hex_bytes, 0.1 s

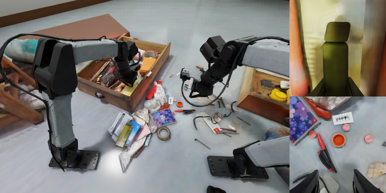R 195 416 340, -29 94 16, 37 -5 93, 40. L -109 487 470, 6 99 10, 90 -1 -44, 23. Camera 555, -4 79 61, 100 5 0

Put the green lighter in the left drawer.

7EB7EB85983D78471B96F7F6802838800800800FFF
